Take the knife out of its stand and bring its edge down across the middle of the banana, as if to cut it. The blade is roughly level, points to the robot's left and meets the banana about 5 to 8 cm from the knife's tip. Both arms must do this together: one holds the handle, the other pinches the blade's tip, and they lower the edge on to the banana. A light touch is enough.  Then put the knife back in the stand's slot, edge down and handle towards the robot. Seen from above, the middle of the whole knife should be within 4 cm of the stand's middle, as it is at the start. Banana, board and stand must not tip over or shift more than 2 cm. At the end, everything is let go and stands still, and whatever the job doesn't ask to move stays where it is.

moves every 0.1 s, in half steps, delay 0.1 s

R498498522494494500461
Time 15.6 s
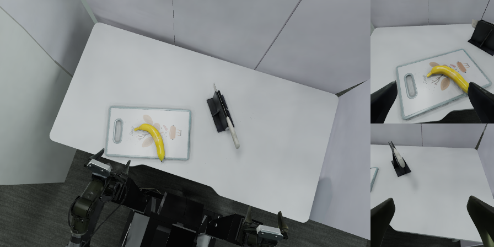C580 R573799226514549586599501484100 L438802274532555578592502461100

R494498542486488501461
R490496568480482502475
R486494582480478502495
R486488582484478500500
R483490585486480498500
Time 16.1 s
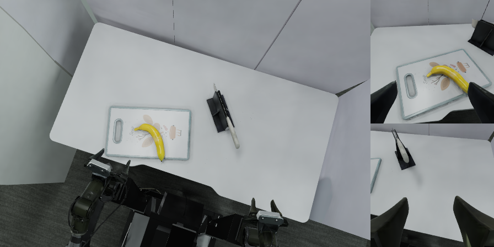C580 R571800237504562578600501494061 L438802274532555578592502461100

R481494588486480498500
R480498590486482498500
R480502590487484500500
R478506589488484498500
R475508589490482497500
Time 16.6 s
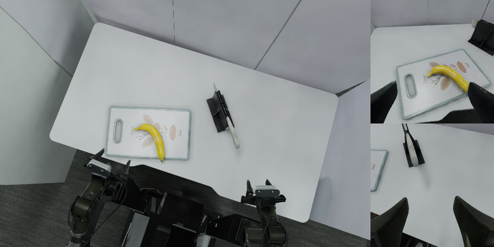C580 R568802252495571570600502505061 L438802274532555578592502461100

R472510589491482498500
R471514588491484498500
R469516586493486496500
R469518586494486498500
R469522586494486498500
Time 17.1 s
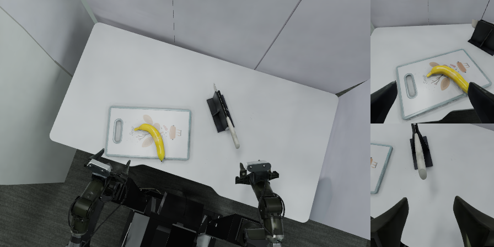C580 R561807270488579560599502517061 L438802274532555578592502461100

R471524585495486496500
R468524582497488497500
R468522575498490499500
R473520566498490499500
R478516554501492498500
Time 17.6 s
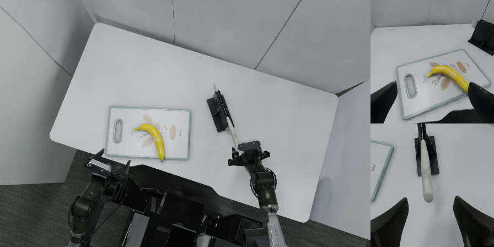C580 R555814285485583554597502525061 L438802274532555578592502461100

R484510541501494498500
R486508535
R487506531501496498500
R488506529
R490506528503496500500
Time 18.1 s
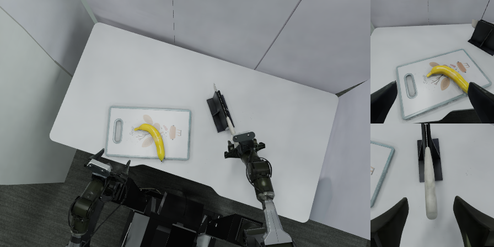C580 R553817290484584552596502527061 L438802274532555578592502461100

R491504526
R492504525504496498500
R492502525
R492502522
R495500519
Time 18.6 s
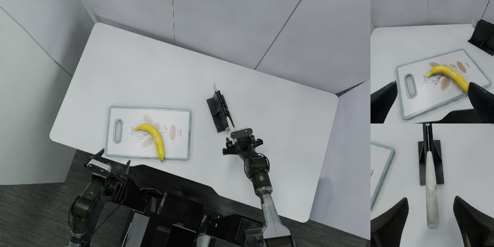C580 R551819293483584552596501528061 L438802274532555578592502461100

R497498513
R498496512
R498496512
R499496510
R498496512
R498496509
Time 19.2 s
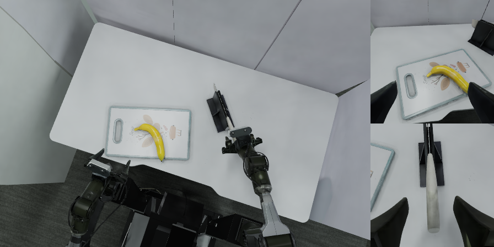C580 R551819294483584552596501529061 L438802274532555578592502461100

R500498506
hold
hold
hold
hold
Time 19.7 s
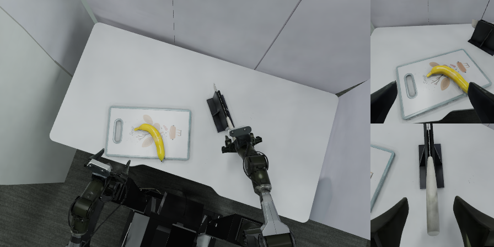C580 R551819295483583553596501529061 L438802274532555578592502461100

R498508512500498500500
R495518522503498500500
R492524525504498498484
R494524523504500501484
R493520518502500501492
R494518513
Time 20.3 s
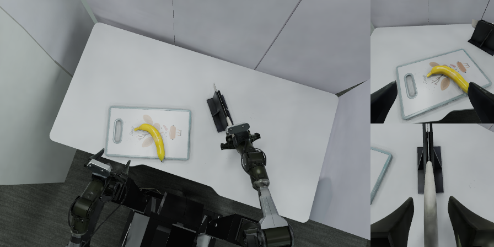C580 R550823299483582554595499531046 L438802274532555578592502461100

R494514510
R494508508
R494508508
R495510509
R495510509
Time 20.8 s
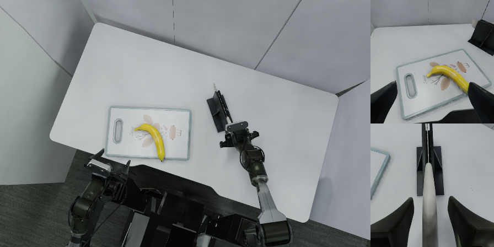C580 R549826301484582554595499531046 L438802274532555578592502461100

R495506506502500501481
R496502502502500501481
R496500499502500501491
R497502497
R497502497
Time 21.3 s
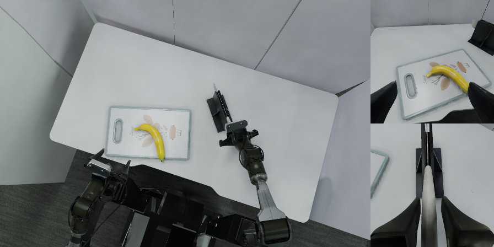C580 R549827303483582555595498531028 L438802274532555578592502461100

R498502496
R498502496499500502473
R498502496499500502473
R500504497498500499484
R500504497498500499484
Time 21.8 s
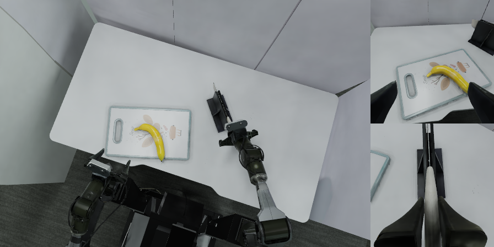C580 R549826303483582555595499531018 L438802274532555578592502461100

R500502497498500499484
R500502497
R500502497
R500502497
R500502497
hold
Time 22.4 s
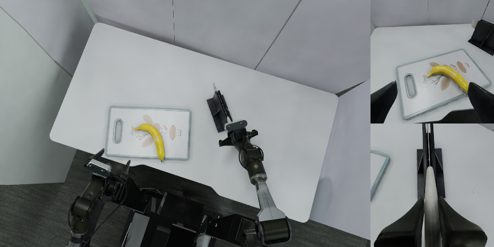C580 R549826303483582555595499531018 L438802274532555578592502461100

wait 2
R497488500502500501490
R496474502
R496458502
R497440503
R499424507507500501490
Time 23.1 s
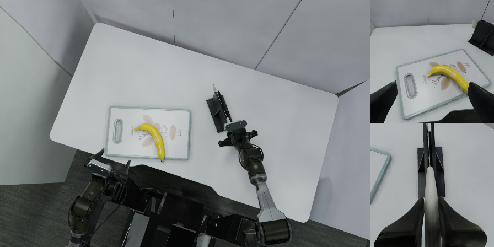C580 R548825301483584552595500531018 L438802274532555578592502461100

R501412511513500503490
R501406514517500504490
R501406514520502507490
R501416514522502508490 L507502504496506505500
R501422514523502506490 L515504504494510510500
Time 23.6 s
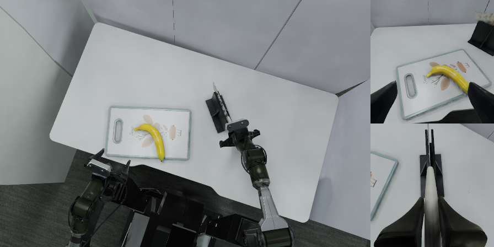C580 R548814301482582555595499532018 L438802274532555577592502461100

R497432516519494505490 L525508511492518516500
R494438516515486504490 L534508513489526519500
R480444515512472502490 L537506518489530519460
R471450512509462502490 L539504519490530518460
R457464511509454502490 L536504522490530518470
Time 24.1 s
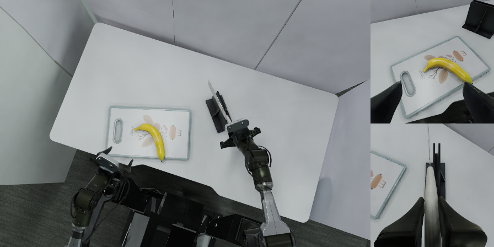C580 R545806301475579556591499542018 L443805275534566567585510447076

R450480510506452502490 L535504524490532518489
R441496511506452502490 L533506525492532516500
R437502510506454502490 L531508526492532516500
R431508510506454502490 L529510527491532514500
R425512508506452502490 L528510529490534512500
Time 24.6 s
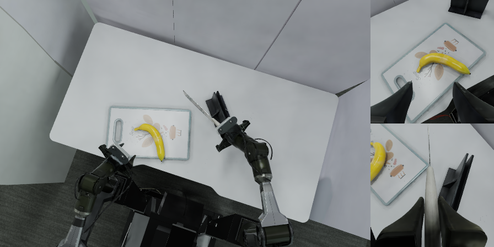C580 R535808300458580543571500570018 L448809279537577552569515429056

R424518507507452504490 L525512529491536511500
R425520505507452504490 L525514526490536512500
R428524505507452504490 L522520524488538511500
R428524505507452504490 L518522525488536511500
R432528506509452505490 L517522527491538508500
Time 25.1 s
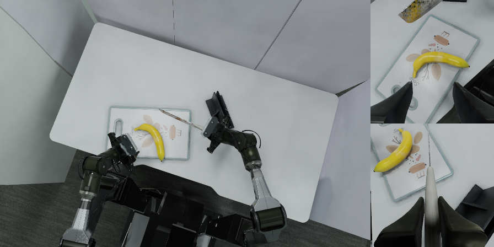C580 R521818299446581525542500591018 L452813285539584536548514414056

R438528505510454503490 L515522528489536507500
R458512507509468505490 L512514520493526502500
R466510506509470505490 L509514518493524502500
R470510508509470505490 L507516516493524502500
R471512510509472505490 L507516516492522501500
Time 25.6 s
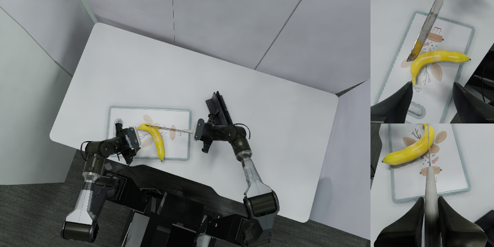C580 R511827298442581510513498599018 L454818290541589522527511404056

R478508508506476505490 L507518516493522499500
R485500508506482505490 L504516517493520499500
R488494508505488507490 L504514514493520499500
R489490509505490507490 L505512512494518498500
R491488511505492507490 L506508508494514498500
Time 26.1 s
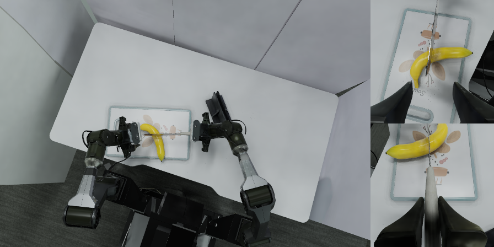C580 R509831297441581503501497600018 L454822293542590513514508401056

R491484511505496507490 L505508507494512498500
R492482509505498507490 L505508507494512498500
R494480510505500507490 L505510507494512498500
R494480510505500507490 L505504504495508496500
R494480510504502508490 L504500501497504497500
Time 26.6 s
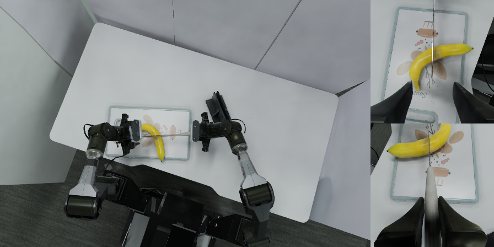C580 R509832298441581502497496600018 L454825295542591507506505400056

R495484509503502505490 L506498500
R498488506 L507498498
R499492504 L507498498
R500494503 L504498498
R500496500 L504498498
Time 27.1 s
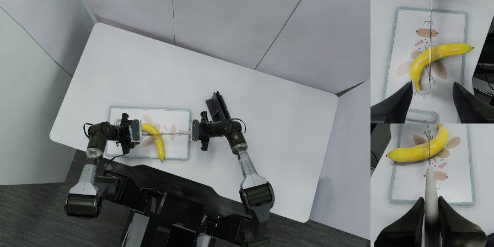C580 R508830299439579503498495600018 L454825296542590507505505400056

L504498498
hold
hold
hold
hold
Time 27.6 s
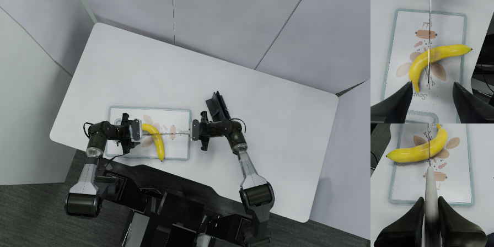C580 R508830299439579503498495600018 L454825295543590506505504400056

hold
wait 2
L505512504499502502480
L510526506499502502480
L518542513497502503490
L521552515499502504500
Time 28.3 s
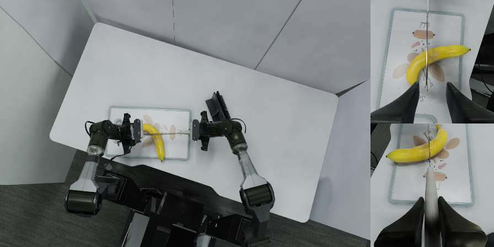C580 R508830299439579503498494600018 L456827296543590503503501400037

L522560514
L522560508
L515544504
L510532503
L507526501
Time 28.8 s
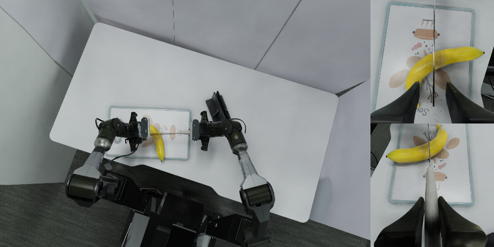C580 R508830299439579503498494600018 L460837298542591502503501400036

L504520498502500501464
L503514497502500501464
L500510497502500501480
L500508497
L498506496
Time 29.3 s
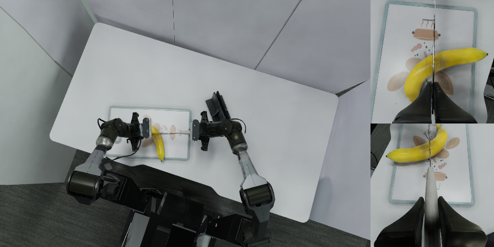C580 R508830298439579503498495600018 L461839298542591502503501400002

L498506496
R501510498 L500516494
R500518497 L498524493
R498516499 L498522496
R499516502 L497520497
R499516502 L497520497
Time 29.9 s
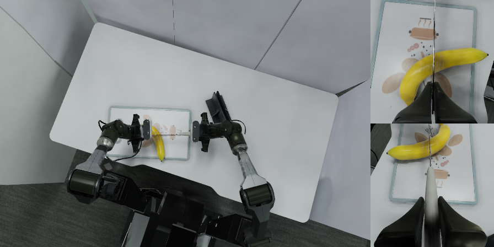C580 R508832297439580503498495600018 L462841297542591502504501400002

R497518500 L495522496
R497520500 L494522498
R497520503 L494522500
R497520503 L494524500
R499520502 L493522499
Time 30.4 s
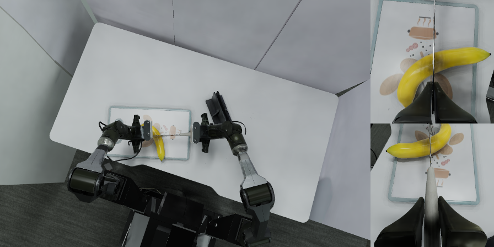C580 R508834297439579503497494600018 L462843297543590503503502400002

R499520502 L493520499
R497520500 L493518499
R497520500 L493518499
R497520500 L493518499
R497520500 L493518499
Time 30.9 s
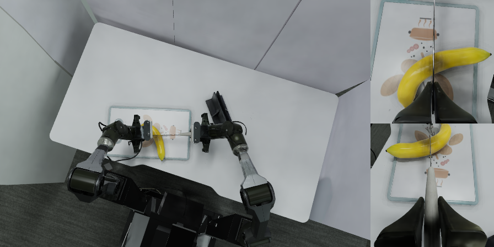C580 R509834297438579503497493600018 L462843297543590504503502400002

R497518500 L493516499
R497516500 L493516499
R497516500 L493518499
R497516500 L493518499
R497514500 L493516499
R497516500 L493516499
R497516500 L493516499
R497514500 L493518499
R497514500 L491518498
R497514500 L493516499
R497514500 L493516499
R497498500 L493500499
R497480500 L493484499
R497482500 L493488496499502504529
R497484500 L493492499499500504529
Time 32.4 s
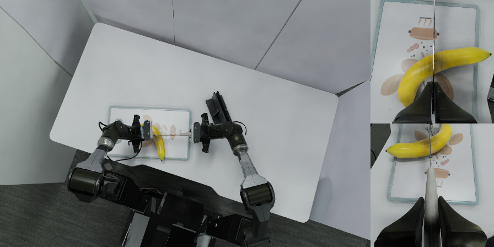C580 R508834297438579503498495600018 L461843297542591503503502400011

R500484503 L497492500500500503519
R505482504 L500490500
R505482504 L499490502
R505482504504496498490 L499490502
R503484503 L499492502
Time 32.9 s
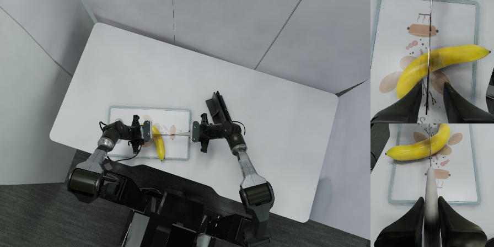C580 R508834297439579503500496600018 L461843296541591503503502400030

R503478500 L492466501501500498526
R503474500 L482438500501500498526
R503474500 L480438499500500500513
R503464500502502501490 L469440497499498502516
R501456498 L457438495500496503515
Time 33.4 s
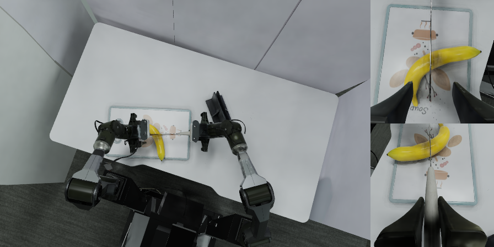C580 R508831298439579503498495600018 L458833297541591504502503400062

R503454500502504501490 L454440496500494503508
R512450502499520502490 L441452495506484508500
R520446504496534502490 L430464496511474512500
R535444505496546502490 L419474497516466516500
R546448507496550499490 L416480495517464517500
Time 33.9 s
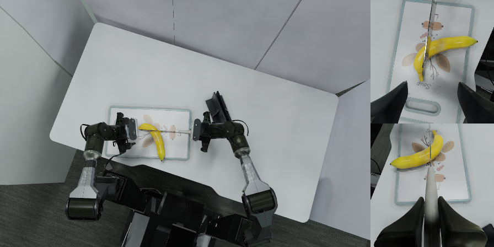C580 R509821297439579509512498599018 L446821297535592515514511402070

R559454513496554499490 L428490492511468515500
R568458515497554500490 L441494492508474512500
R574460515498554499490 L465500495503484505500
R578462516500554500490 L484504494500492503500
R581464516501554498490 L495508493
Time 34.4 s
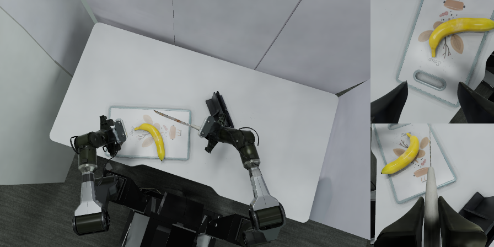C580 R521811299447580527546500589018 L435819297525593527528520406070

R582466517501554498490 L497508495
R581470516501554498490 L498508496
R582474514504554498490 L498508496
R579480514504554498490 L498506496
R572484514505552497490 L498504499
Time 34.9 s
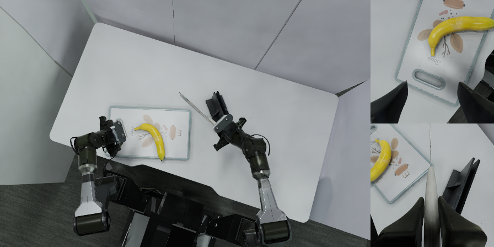C580 R536806301461582543574500567018 L435819296524593526528519406070

R552488512507538498490
R545494512507536498490
R542500512507534498490
R539502512507534498490
R531504510507530498490
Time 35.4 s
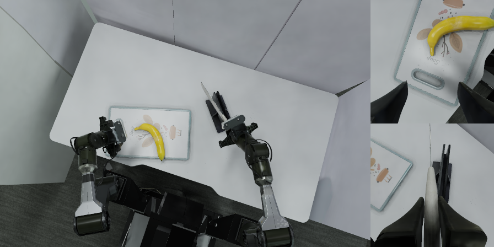C580 R545806302475583551589499545018 L435820296524593526529519406070

R521504510508524499490
R514506509508520499490
R508502509508514499490
R506502508508508499490
R504504508508502499490
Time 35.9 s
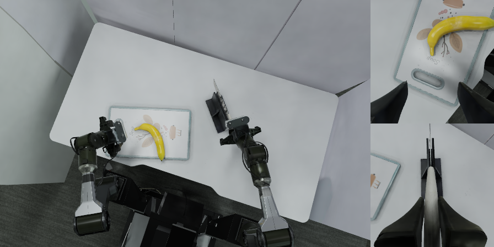C580 R548809302483583554595499532018 L435820296524593526529519406070

R502504507508500499490
R502500507507500498490
R502496507507500498490
R501494508507498498490
R501494508507498498490
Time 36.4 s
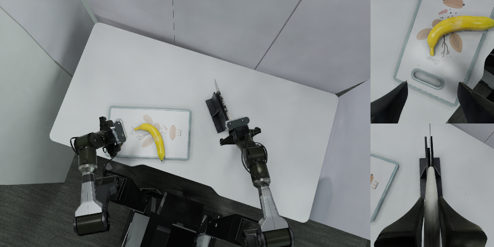C580 R548810302483583554595498532018 L435820296524593526529519406070

R501494508507498498490
R501494508508500499490
R500496506506500500490
R500496503
R500496500
hold
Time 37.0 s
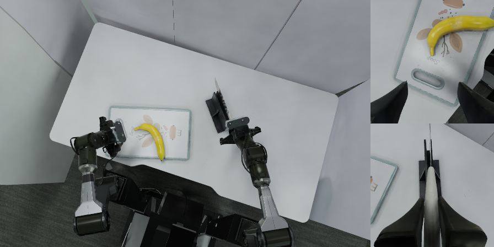C580 R548810303483581556595497532018 L435820296524593526529519406070

hold
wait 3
R498508499500498500490
R497514497500496500490
R496518499
R497518500
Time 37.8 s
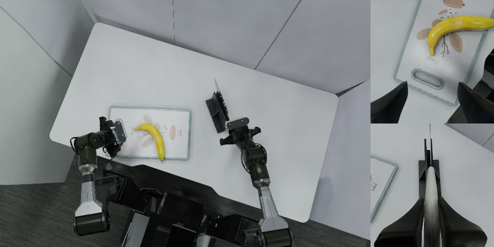C580 R548811302483581556594496534018 L435820296524593526529519406070

R496514502
R496516502
R496520502
R496522502
R496522502
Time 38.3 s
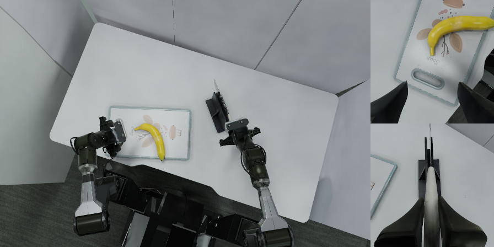C580 R548813303483580557594496534018 L435820296524593526529519406070

R496518502
R496514502
R496510502
R497510500
R497508500
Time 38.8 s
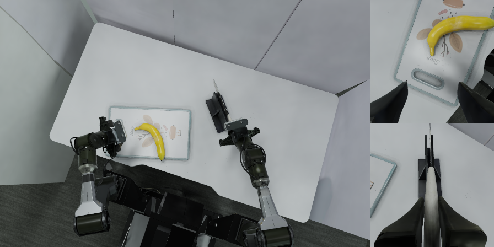C580 R548815303483580557594496534018 L435820296524593526529519406070

R499504502
hold
hold
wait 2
R503512500
R503526497
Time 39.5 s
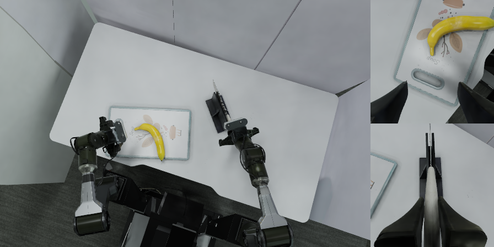C580 R547816303482581556594497534018 L435820296524593526529519406070

R501536498
R503538500
R502530501
R502524501
R503520503
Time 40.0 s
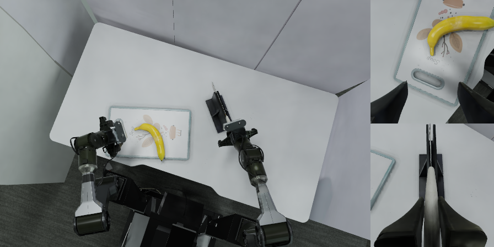C580 R547822303482581556594497535018 L435820296524593526529519406070

R503520503
R504518501500500500490
R504516501
R506514500502500501490
R506512500
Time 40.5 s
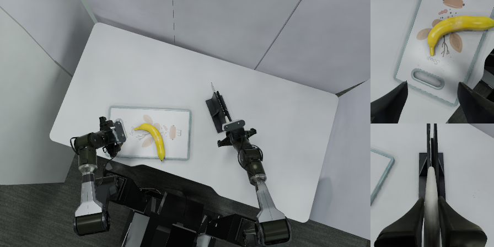C580 R547825303481580556594497535018 L435820296524593526529519406070

R506510500
R506508500
R505508497
R505508497
R505506497
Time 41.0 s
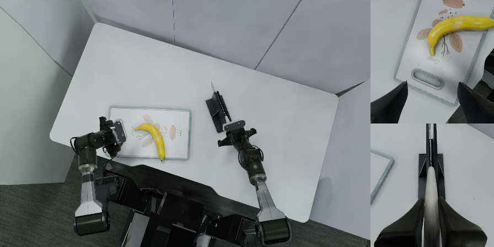C580 R547826303481580557594497535018 L435820296524593526529519406070

R505506497
R504506498
R501504498
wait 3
R500500500500500500519
R500500500500500500519
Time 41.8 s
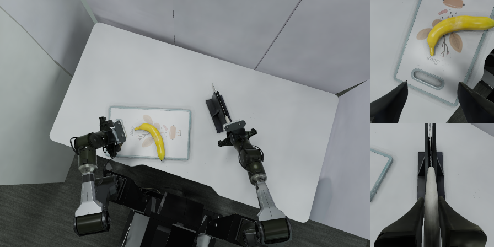C580 R548826303481580557594497535019 L435820296524593526529519406070

R501500498500500500514
hold
hold
hold
R503488487498500499526
R506474477498500499526
